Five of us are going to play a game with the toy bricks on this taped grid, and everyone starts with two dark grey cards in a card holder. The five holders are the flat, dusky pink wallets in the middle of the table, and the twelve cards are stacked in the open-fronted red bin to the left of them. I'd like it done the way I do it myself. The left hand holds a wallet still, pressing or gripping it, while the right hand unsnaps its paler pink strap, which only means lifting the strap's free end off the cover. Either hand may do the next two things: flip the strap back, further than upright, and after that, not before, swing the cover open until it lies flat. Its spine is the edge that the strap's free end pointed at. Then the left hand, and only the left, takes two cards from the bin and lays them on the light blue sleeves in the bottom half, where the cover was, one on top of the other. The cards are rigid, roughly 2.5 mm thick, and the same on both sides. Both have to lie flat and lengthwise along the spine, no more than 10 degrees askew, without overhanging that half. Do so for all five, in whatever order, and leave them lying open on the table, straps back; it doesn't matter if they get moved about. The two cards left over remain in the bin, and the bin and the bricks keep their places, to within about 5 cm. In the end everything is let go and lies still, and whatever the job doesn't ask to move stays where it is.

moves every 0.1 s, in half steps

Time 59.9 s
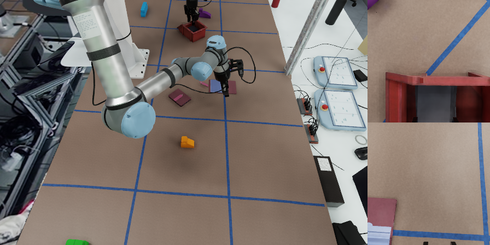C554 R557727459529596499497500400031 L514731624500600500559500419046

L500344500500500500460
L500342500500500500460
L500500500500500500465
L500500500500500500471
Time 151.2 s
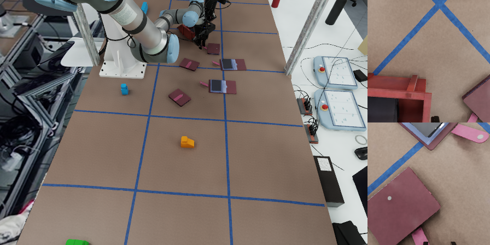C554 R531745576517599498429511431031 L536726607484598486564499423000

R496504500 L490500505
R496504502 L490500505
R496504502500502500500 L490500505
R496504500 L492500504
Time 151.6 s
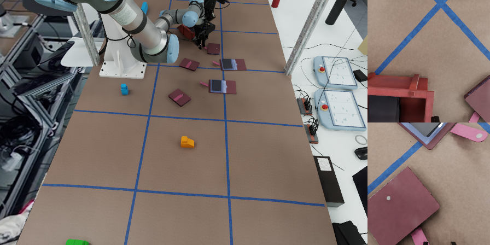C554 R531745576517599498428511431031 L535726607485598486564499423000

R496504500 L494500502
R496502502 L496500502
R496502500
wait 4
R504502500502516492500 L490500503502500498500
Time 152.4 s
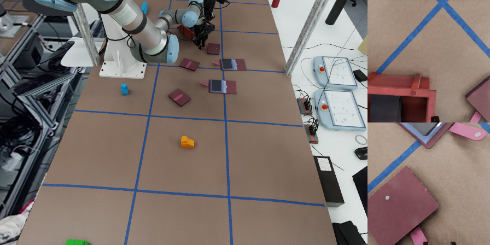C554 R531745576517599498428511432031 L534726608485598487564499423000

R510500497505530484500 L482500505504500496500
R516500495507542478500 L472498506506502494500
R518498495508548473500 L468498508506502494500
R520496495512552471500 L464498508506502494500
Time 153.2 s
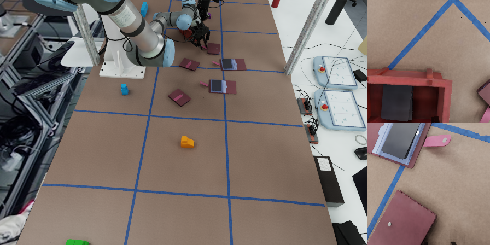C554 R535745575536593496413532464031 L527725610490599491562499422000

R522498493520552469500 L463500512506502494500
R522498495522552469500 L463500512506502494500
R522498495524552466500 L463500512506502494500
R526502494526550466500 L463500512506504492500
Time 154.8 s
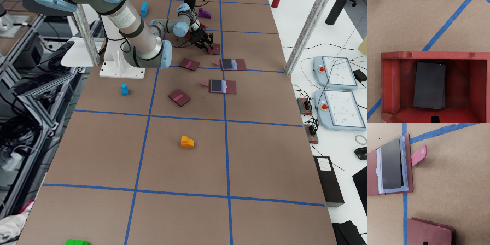C554 R545746572557582494418557508031 L510726616499600500559500419000

R516472501 L488500503
R516468503 L494500500
R518464503
R520462503
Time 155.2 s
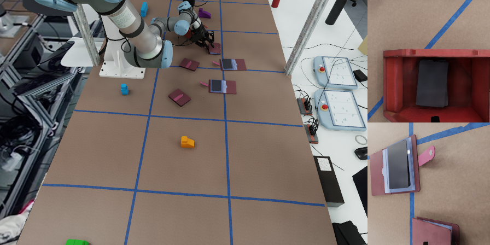C554 R546743572557582494418557508031 L508726616500600500559500419000

R524460505
R526462504
R528462504
R530464504
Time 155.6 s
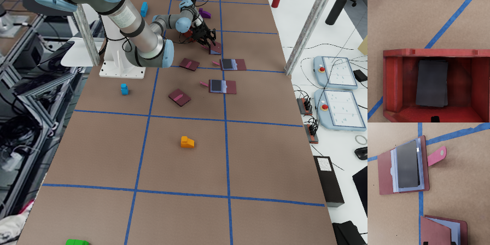C554 R549739573557582494418557508031 L508726616500600500559500419000

R530466504
R532468504
R534470504
R536472504
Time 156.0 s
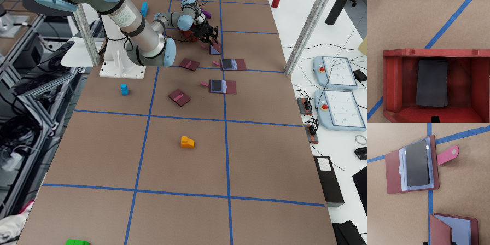C554 R551736573557582494418557508031 L508726616500600500559500419000

R538476504
R540478504
R542480505
R542482503
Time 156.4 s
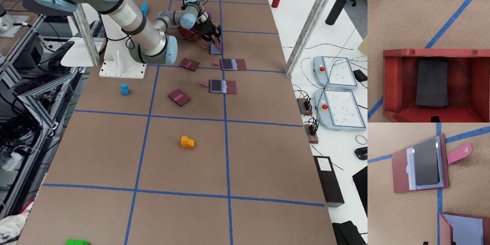C554 R556733573557582494418557508031 L508726616500600500559500419000

R544484503
R544486503
R544488501
R544490501
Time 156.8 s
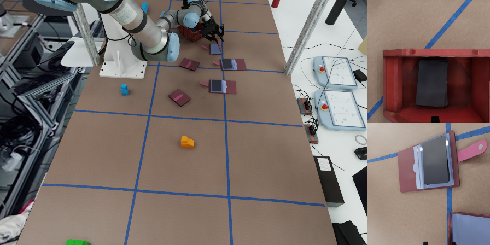C554 R561732573557582494418557508031 L508726616500600500559500419000

R544492501
R544492501
R544494501
R542496501
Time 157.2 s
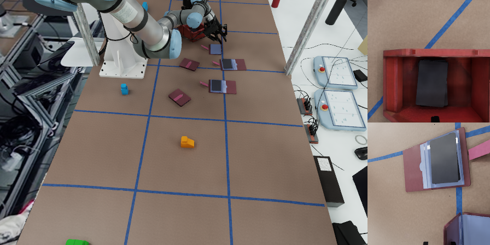C554 R565732573557582494418557508031 L508726616500600500559500419000

R542498501502500502500
R542500501502500504500
R542502501502500506500
R542504499500500506500
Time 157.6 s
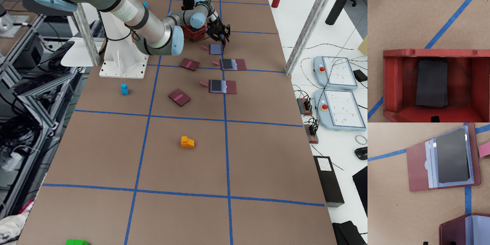C554 R570733573556583494418556508031 L508726616500600500559500419000

R542506499500500508500
R540508498500500508500
R540510498500500508500
R534510498500500506500
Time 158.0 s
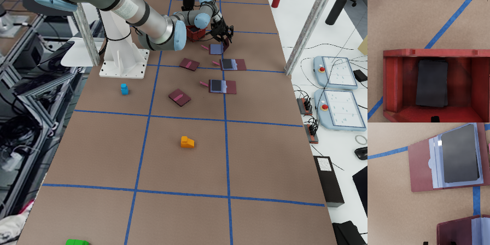C554 R574734573553585494416553508031 L508726616500600500559500419000

R530510498500500506500
R522496497
R516484497
R512474497
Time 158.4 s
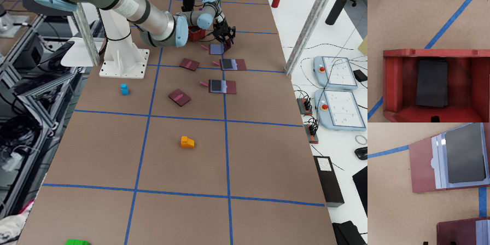C554 R576735573551586494415551508031 L508726616500600500559500419000

R508468498502494500500
R506468498502488500500
R506470496500484500500
R506472496500480500500
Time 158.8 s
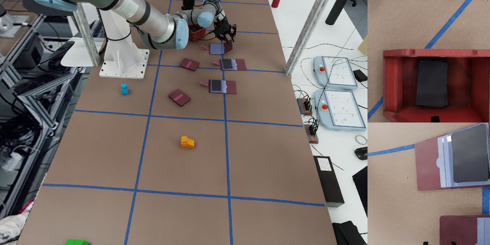C554 R576732573551586496414551506031 L508726616500600500559500419000

R506474498500480500500
R506478498500482500500
R504480498500484500500
R504480498500486500500
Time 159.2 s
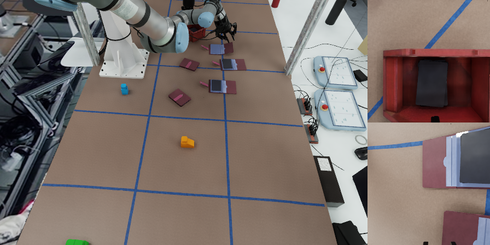C554 R576729573551586501414551498031 L508726616500600500559500419000

R504482498500488500500
R506482498500490500500
R506484498500490500500
R506484498500492500500
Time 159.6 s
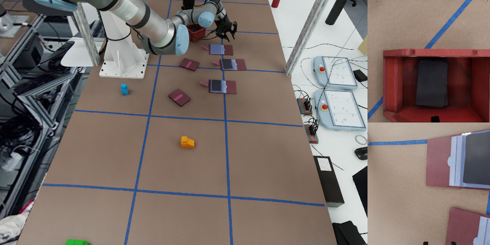C554 R576727573551586503414551494031 L508726616500600500559500419000

R506486498500492498500
R506486498500494498500
R506488498500494498500
R506488498500494500500
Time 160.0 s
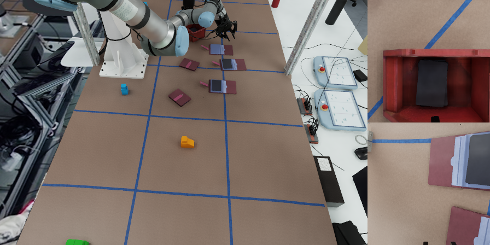C554 R576726573551586504415551491031 L508726616500600500559500419000

R506488498500494500500
R506488498500494500500
R506488498500494500500
R504488498500494500500
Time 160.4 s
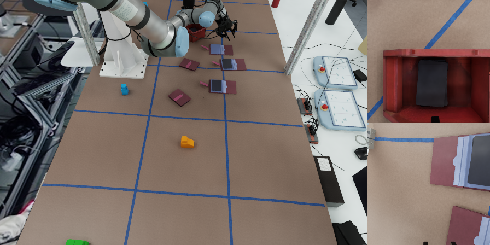C554 R576725573551586506415551489031 L508726616500600500559500419000

R504488498500494500500
R504490498500494500500
R506490498
R506492498
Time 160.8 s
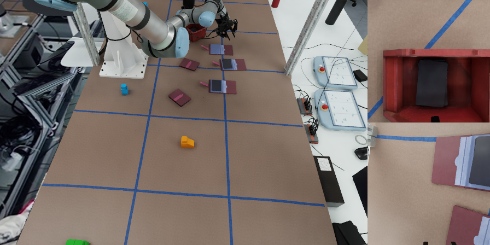C554 R576724573551586507415551487031 L508726616500600500559500419000

R506494498
R506496498
R506496498
R504496498
R504498498
R504498498
R504498498
R504498498
R502498498500498500500
R498502496498494500500
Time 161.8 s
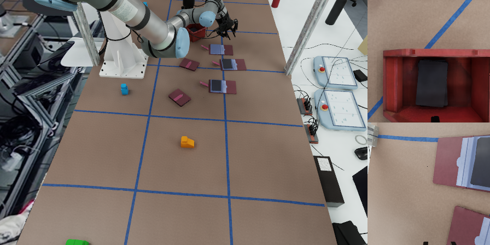C554 R577723573551586507415551487031 L508726616500600500559500419000

R494504494496490500500
R486510493492482500500
R479514491488476503500
R471520488486468503500
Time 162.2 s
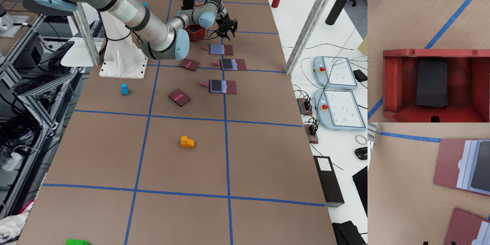C554 R576724572550586508416550480031 L508726616500600500559500419000

R463524484482462503500
R455528483478454503500
R447532479476448505500
R440534476472442506500
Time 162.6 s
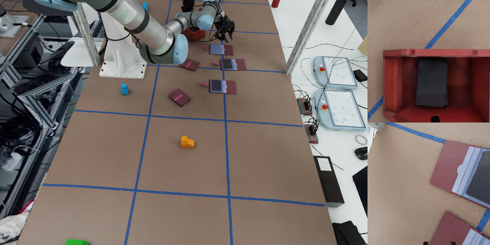C554 R571727570547588509421547461031 L508726616500600500559500419000

R434536474472436506500
R428538470470432506500
R424538467470426506500
R420538465468422504500
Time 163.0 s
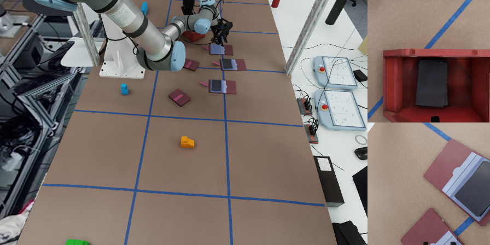C554 R564731566542590511435539435031 L508726616500600500559500419000

R415536461468418504500
R411534459468416504500
R409532457470412504500
R405530456470410504500
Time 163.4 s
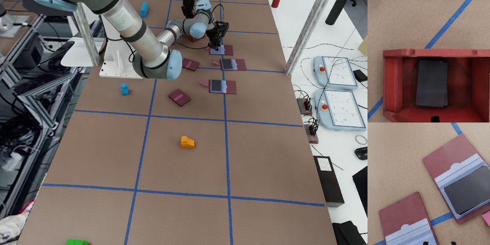C554 R554735561537592513461528412031 L508726616500600500559500419000

R403528452472408504500
R403526452472408504500
R401522450474406504500
R401520448476406503500
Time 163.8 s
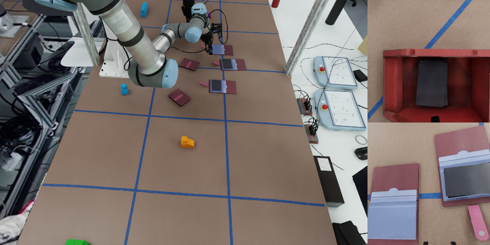C554 R544738555531594514493518402031 L508726616500600500559500419000

R401516448478408503500
R403514448480408501500
R405510448482410501500
R407508450482412501500
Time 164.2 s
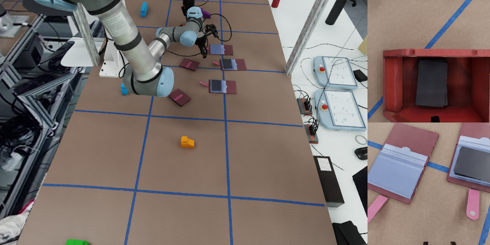C554 R532739548523596517535508407031 L508726616500600500559500419000

R409504451484416501500
R413502453486418501500
R417500455488424501500
R421498457490428501500
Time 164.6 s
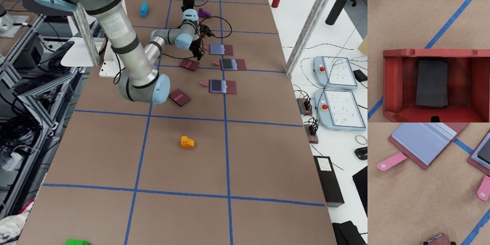C554 R523740543518597517561503421031 L508726616500600500559500419000

R427498458492434500500
R432496462494438500500
R440496468494446500500
R446496471496452500500
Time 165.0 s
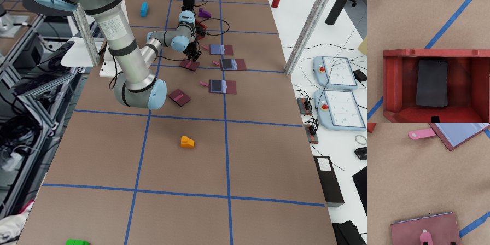C554 R514739537512598518582500443031 L508726616500600500559500419000

R455496477496460500500
R463496482498468500500
R473498488498478500500
R482500493498486500500
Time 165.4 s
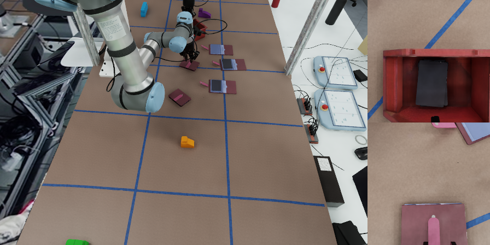C554 R510738535510598519589500455031 L508726616500600500559500419000

R488500497500492500500
R492500500
R494502500
R494502502
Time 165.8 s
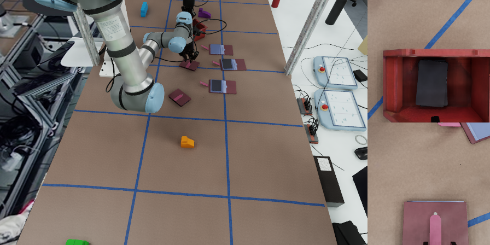C554 R509738534509598519590500457031 L508726616500600500559500419000

R494502502
R494500502
R496500502
R496500502
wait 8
L508504508500500498540
L517508515500502500540
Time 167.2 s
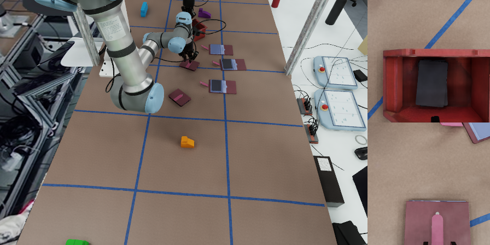C554 R508738534509598519590500457031 L508726616500600500559500419000

L521510517500502498540
L525514523500502500540
L528518524500502500540
L525518523500502500540
